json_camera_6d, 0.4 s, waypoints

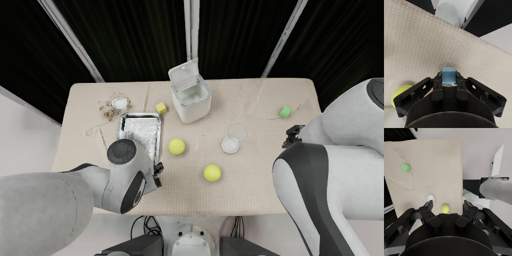R 256 93 545, 3 40 92, -3 92 -40, 85. L -163 186 793, 1 40 92, -92 36 -14, 32. Camera 853, -1 -39 -92
{"right": {"position": [0.256, 0.093, 0.545], "rotation": [0.999, 0.016, -0.040, -0.031, 0.917, -0.397], "gripper": 0.085}, "left": {"position": [-0.163, 0.186, 0.793], "rotation": [0.388, 0.843, -0.373, -0.922, 0.361, -0.144], "gripper": 0.032}}

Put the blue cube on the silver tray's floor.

{"right": {"position": [0.256, 0.093, 0.545], "rotation": [0.999, 0.016, -0.040, -0.031, 0.917, -0.397], "gripper": 0.085}, "left": {"position": [-0.184, 0.112, 0.755], "rotation": [0.688, 0.667, -0.287, -0.726, 0.637, -0.261], "gripper": 0.000}}
